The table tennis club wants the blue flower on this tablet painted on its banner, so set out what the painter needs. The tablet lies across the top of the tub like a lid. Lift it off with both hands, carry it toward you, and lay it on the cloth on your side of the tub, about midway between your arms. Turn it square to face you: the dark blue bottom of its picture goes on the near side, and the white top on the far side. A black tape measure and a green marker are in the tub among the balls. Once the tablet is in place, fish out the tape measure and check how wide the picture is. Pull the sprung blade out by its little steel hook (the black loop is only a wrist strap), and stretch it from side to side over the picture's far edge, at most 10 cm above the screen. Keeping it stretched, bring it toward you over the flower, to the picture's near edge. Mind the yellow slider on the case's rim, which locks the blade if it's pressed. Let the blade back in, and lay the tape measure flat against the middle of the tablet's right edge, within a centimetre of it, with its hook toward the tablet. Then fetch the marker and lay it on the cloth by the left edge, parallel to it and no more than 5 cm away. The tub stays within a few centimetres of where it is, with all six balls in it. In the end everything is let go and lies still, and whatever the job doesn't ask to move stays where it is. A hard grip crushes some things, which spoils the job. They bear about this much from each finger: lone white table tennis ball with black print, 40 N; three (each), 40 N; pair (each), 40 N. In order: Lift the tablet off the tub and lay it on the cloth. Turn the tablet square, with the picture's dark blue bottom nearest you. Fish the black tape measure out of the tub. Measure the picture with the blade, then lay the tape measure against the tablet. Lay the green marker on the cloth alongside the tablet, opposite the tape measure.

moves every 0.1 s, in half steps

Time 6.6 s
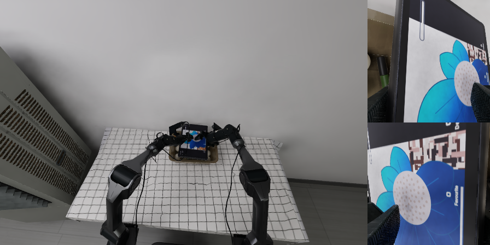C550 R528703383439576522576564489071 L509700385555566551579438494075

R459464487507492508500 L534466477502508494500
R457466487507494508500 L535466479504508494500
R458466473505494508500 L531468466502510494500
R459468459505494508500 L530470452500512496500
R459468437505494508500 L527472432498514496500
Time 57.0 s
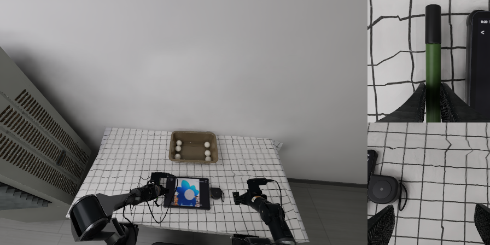C550 R576702307494586551599500510081 L468731318501595532600499497014

L510536503
L508522503
L508512503
L506504504
L506504504
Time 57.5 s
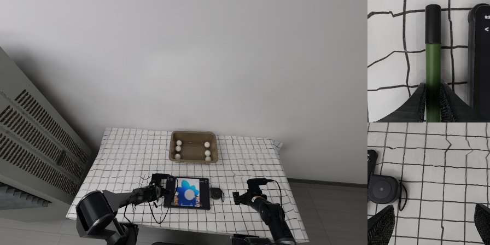C550 R576702307494586551599500510081 L468734318502594533600499497014

L506504502
L506502502
L506500502
L506500502
L504500502
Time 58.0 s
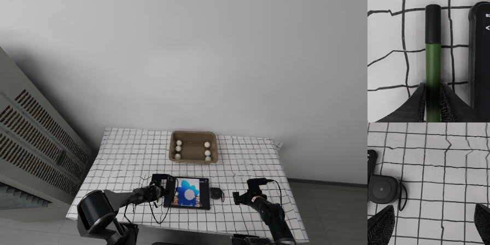C550 R576702307494586551599500510081 L468734318502595532600499496014

L504498504
L504498504
L502498502
hold
hold
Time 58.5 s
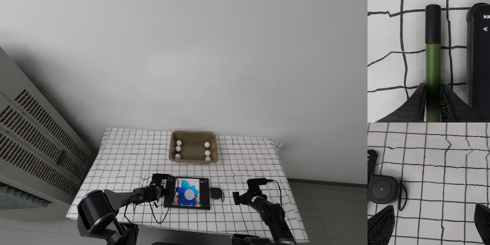C550 R576702307494586551599500510081 L468734318503594533600499496014

L500500500500500500526
L500500500500500500526
L500492498500500500515
L500482496
L499458488
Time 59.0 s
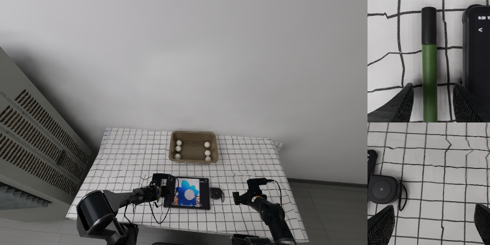C550 R576702307494586551599500510081 L470733318504594533600497495039

L497436482
L471422482498502502500
L449416486496506500500
L411412495502516498500
L386412501508520495500
